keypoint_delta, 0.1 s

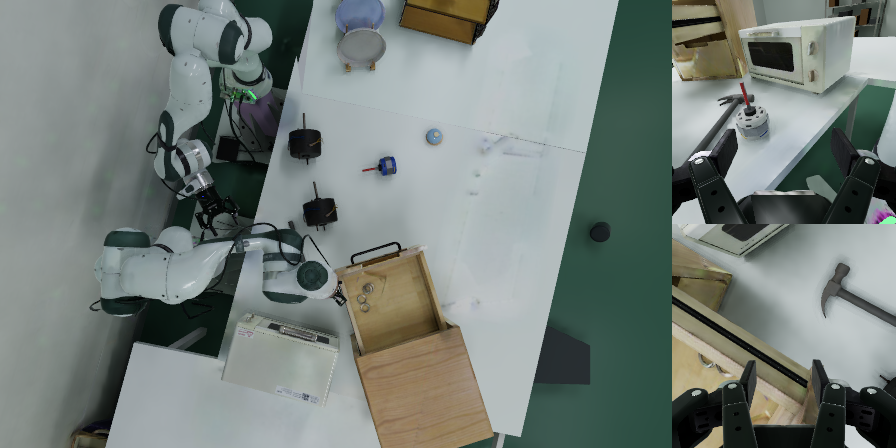R -16 1245 -138, 12 97 -20, -71 22 67, 49. L -387 1419 52, 47 18 -86, -88 12 -45, 87. Camera 1554, 0 100 5, 100 0 0

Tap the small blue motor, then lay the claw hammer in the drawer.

R437556540504490486487490445 L497499498496500499504497502
